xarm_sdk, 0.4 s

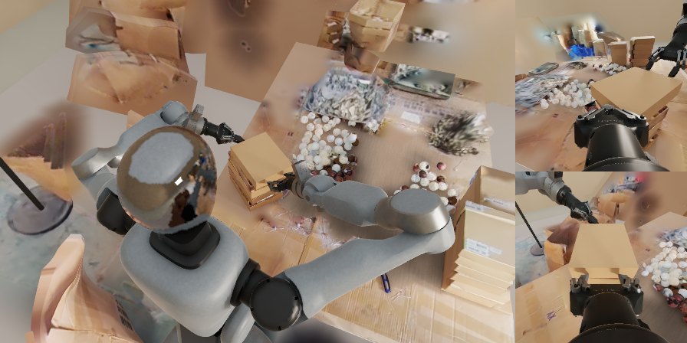R 481 51 233, 35 68 -64, 89 -46 0, 71. L 572 247 239, 45 -77 -45, -88 -47 -8, 0. Camera -228 -316 1273, 53 33 -78, 53 -85 0
right.set_servo_cartesian([481.3, 51.3, 232.8, 179.8, -49.9, 62.8])
right.set_gripper_position(593)
left.set_servo_cartesian([571.7, 247.4, 238.9, -169.7, -63.1, -71.4])
left.set_gripper_position(0)

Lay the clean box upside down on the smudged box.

right.set_servo_cartesian([488.4, 69.6, 236.0, 179.5, -51.0, 62.6])
right.set_gripper_position(585)
left.set_servo_cartesian([575.3, 250.1, 235.3, -170.3, -63.4, -71.8])
